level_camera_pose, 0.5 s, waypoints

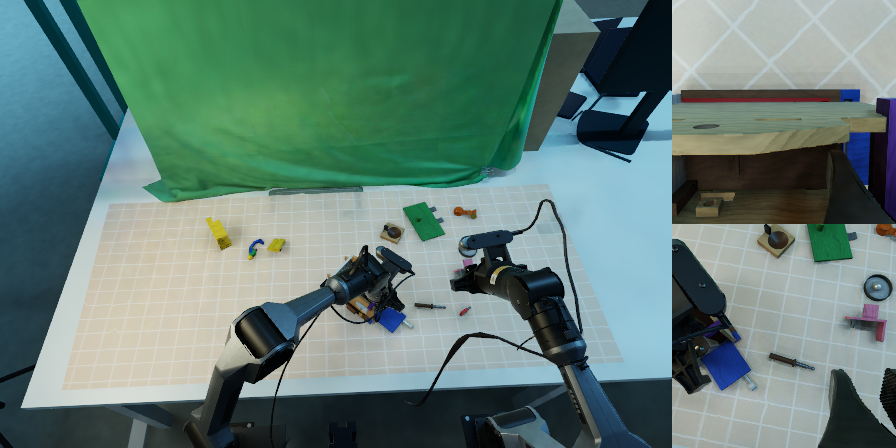R 264 760 389, -12 82 56, 97 -1 22, 23. L 92 954 425, 17 97 20, 75 1 -66, 27. Camera 1027, -2 83 56, 100 2 0
R566690347488582556597499522023 L523738356517597520575501434027

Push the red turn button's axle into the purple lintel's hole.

R566692348489584553599502517030 L523734355517597520575501434027
